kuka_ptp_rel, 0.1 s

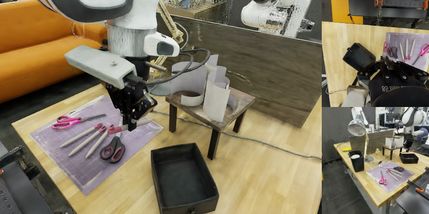R joints -4 5 -11 -146 -1 142 -16, 400 -107 180, -17 1 -99, -2 100 1, 12. Camera 190 -381 486, 61 51 -61, 64 -77 -1

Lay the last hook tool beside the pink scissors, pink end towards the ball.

PTP_REL {A1 0.93, A2 -0.51, A3 0.80, A4 -1.69, A5 0.29, A6 2.48, A7 -6.51}
GRIP(0.1)
